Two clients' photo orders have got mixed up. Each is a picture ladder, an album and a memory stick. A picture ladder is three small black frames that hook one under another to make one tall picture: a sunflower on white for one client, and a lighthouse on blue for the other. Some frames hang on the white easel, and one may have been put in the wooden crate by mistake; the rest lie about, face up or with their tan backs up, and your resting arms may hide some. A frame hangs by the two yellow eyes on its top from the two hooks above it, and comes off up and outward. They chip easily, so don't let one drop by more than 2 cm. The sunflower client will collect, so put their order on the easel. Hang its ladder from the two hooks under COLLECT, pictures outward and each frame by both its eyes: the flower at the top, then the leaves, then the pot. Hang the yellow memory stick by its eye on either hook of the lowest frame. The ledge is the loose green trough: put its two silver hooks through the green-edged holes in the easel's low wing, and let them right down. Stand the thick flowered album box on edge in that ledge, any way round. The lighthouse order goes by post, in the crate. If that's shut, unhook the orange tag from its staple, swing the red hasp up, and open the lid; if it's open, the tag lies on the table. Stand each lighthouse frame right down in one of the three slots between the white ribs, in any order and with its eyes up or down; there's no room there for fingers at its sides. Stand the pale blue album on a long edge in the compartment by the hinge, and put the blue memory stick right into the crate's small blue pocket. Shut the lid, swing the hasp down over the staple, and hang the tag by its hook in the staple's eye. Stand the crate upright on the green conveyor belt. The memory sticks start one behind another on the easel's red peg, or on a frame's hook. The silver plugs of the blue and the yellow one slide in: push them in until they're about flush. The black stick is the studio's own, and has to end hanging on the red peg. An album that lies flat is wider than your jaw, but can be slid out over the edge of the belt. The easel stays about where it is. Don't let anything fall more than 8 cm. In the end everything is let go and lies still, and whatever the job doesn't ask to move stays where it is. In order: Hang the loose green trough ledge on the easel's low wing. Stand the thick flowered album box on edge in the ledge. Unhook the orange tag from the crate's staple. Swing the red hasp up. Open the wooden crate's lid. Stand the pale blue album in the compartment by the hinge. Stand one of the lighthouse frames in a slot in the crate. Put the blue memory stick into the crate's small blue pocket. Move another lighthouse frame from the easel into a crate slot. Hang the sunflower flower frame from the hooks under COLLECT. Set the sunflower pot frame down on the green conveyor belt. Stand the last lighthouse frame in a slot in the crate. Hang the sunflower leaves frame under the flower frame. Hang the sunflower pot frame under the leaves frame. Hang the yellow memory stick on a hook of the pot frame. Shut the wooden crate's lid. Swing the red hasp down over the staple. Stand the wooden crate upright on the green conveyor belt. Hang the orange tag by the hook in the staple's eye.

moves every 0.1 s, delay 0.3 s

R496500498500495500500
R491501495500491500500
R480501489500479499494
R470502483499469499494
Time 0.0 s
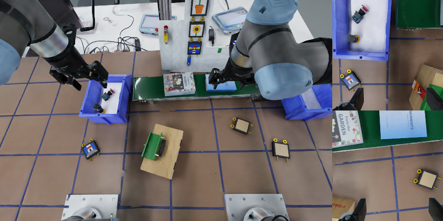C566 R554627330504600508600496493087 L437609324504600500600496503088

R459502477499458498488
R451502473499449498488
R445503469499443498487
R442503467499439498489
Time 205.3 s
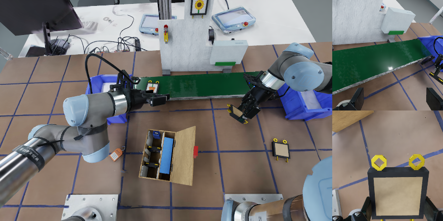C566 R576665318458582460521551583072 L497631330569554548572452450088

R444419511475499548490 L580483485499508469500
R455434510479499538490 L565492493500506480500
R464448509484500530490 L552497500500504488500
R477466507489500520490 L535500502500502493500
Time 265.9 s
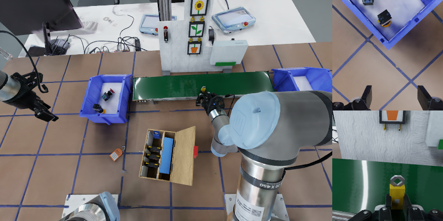C566 R544681361483540590598499519019 L379639315500600500571500429068

R482488540495506500490
R473491558492509500490
R467492572491511499490
R462493582489513499490
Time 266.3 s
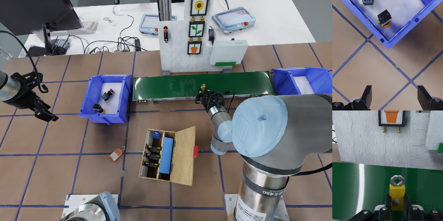C566 R543678364485543589598499517019 L379639315500600500571500429068

R460492587489513499490
R465495584490511499490
R471498580492509499490
R480500566495506499490
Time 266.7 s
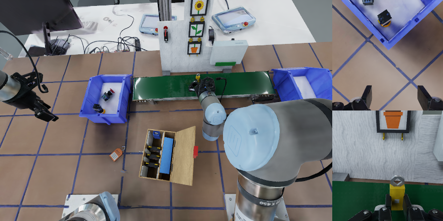C566 R537677380492549587600500509019 L379639315500600500571500429068

R488501553497504499490
R493501535
R496501521
R498500511
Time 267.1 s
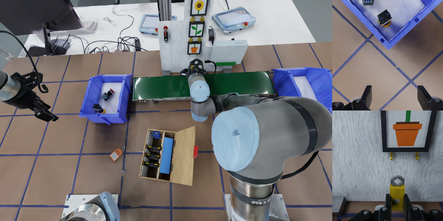C566 R530676399500555583600499501019 L379639315500600500571500429068

R499500505
R499500502
hold
hold
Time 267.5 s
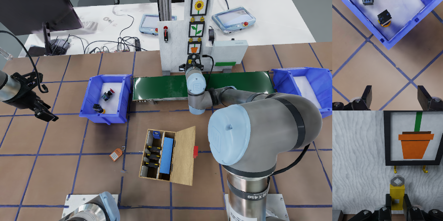C566 R529677406501556583600499499019 L379639315500600500571500429068

hold
R500500498
hold
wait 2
R500498500
